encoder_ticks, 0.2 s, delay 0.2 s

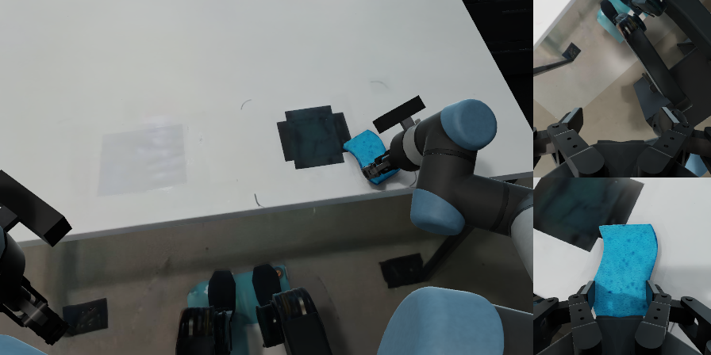R joints -204 -73 110 -143 -71 -48, 634 -300 31, 37 19 -91, 44 -90 -1, 55. L joints -205 -113 100 -74 -90 17, 329 243 294, -4 3 -100, -67 -74 1, 85. Camera 136 -9 856, 51 -6 -86, -12 -99 0
-277,1223,3300,416,1240,1503,55,-285,759,3184,1209,1026,2241,85

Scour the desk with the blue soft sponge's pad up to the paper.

-368,1226,3286,419,1208,1566,15,-285,759,3184,1209,1026,2241,85
